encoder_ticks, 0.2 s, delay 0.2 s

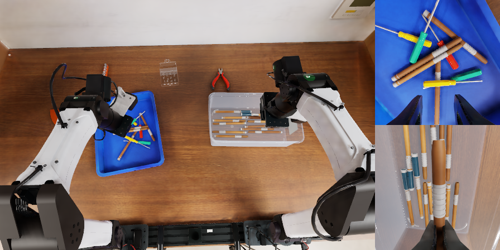R joints 3 97 80 -64 -2 95, 340 -229 145, 14 4 -99, -99 4 -14, 7. L joints -1 93 69 -52 7 24, 338 224 111, 20 -13 -97, -43 -90 4, 29. Camera 67 30 794, 37 -2 -93, -3 -100 1
2082,3151,2953,1317,2026,3124,7,2034,3103,2831,1455,2128,2319,29

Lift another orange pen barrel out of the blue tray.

2082,3151,2953,1317,2026,3124,0,2082,3116,2859,1442,2179,2639,24
